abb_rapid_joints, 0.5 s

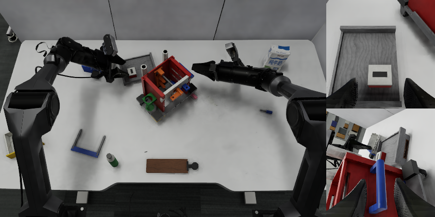R joints 3 127 -78 -84 -62 107, 476 -90 125, 36 89 -27, 34 -39 -86, 30. L joints 1 134 -104 -52 61 106, 506 167 74, 19 -68 -71, -96 -27 0, 50. Camera -14 16 840, 43 1 -90, 2 -100 0
T_ROB_R: MoveAbsJ [3.4,126.7,-78.2,-83.8,-61.7,107.5], vmax, fine, tool0;
T_ROB_R: g_MoveTo 29.8;
T_ROB_L: MoveAbsJ [1.1,134.3,-103.6,-52.3,61.1,105.8], vmax, fine, tool0;
T_ROB_L: g_MoveTo 49.7;

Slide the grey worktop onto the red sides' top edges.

T_ROB_R: MoveAbsJ [4.1,128.1,-79.7,-84.0,-62.3,109.0], vmax, fine, tool0;
T_ROB_R: g_MoveTo 28.7;
T_ROB_L: g_MoveTo 49.9;
